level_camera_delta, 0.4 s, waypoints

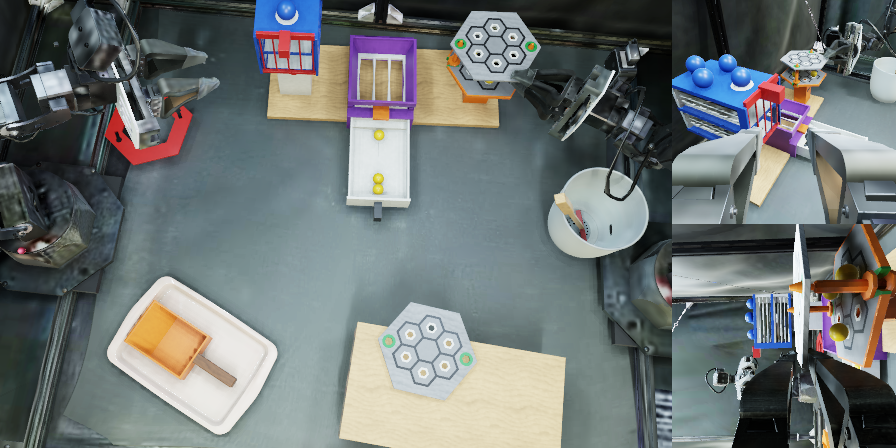R 273 771 459, -85 0 53, 0 100 0, 4. L -151 646 393, 87 27 40, 42 0 -91, 29. Camera 916, 1 96 30, 100 -1 0

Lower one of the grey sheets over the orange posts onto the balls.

R500503500500500500496 L500500500500500500501
